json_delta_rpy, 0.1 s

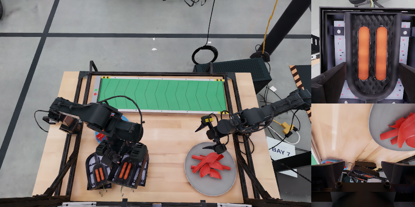R -80 -212 136, -17 66 -73, -92 -36 -11, 80. L -220 109 323, -57 -19 -80, 19 92 -35, 59. Camera -299 3 1034, 41 1 -91, 1 -100 0

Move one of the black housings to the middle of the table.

{"right": {"position": {"x": -14.2, "y": -2.5, "z": -6.4}, "rotation": {"roll": -4.7, "pitch": -1.8, "yaw": 3.2}}, "left": {"grip": 0.22}}
